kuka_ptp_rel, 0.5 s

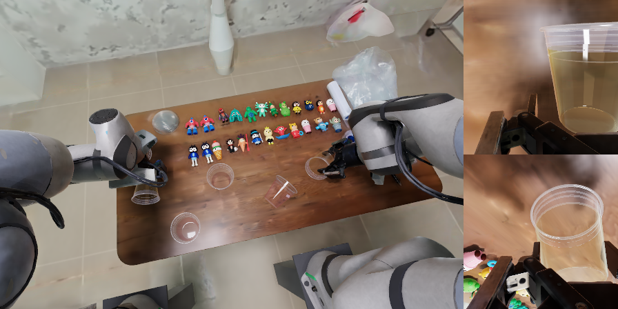R joints 16 -1 -40 -160 60 149 -135, 353 -397 59, 24 39 -89, -84 55 2, 70. L joints -3 16 -6 -140 -1 145 -6, 423 230 23, -21 -1 -98, 4 100 -1, 88. Camera 119 -12 852, 39 -8 -92, -21 -98 0

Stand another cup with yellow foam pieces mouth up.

R: PTP_REL {A1 -12.34, A2 -4.40, A3 18.83, A4 -0.04, A5 -39.93, A6 -0.07, A7 38.95}
R: GRIP(69.7)
L: PTP_REL {A1 -0.40, A2 -4.34, A3 -0.70, A4 -5.16, A5 -1.42, A6 0.74, A7 0.05}
L: GRIP(82.1)
